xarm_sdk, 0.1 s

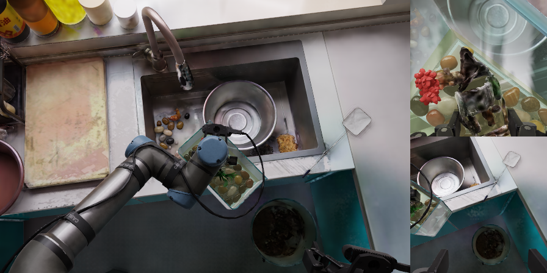R 377 -367 414, 48 0 -88, -1 -100 0, 88. L 579 -69 75, 13 -3 -99, 8 -100 4, 56. Camera 362 -83 1216, 24 5 -97, 21 -98 0
right.set_servo_cartesian([376.5, -366.8, 414.3, 180.0, -28.4, -0.5])
right.set_gripper_position(850)
left.set_servo_cartesian([579.4, -68.7, 74.6, 177.7, -7.5, 4.9])
left.set_gripper_position(540)

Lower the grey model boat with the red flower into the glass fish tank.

left.set_servo_cartesian([579.4, -68.7, 72.6, 177.6, -7.5, 4.8])
left.set_gripper_position(147)
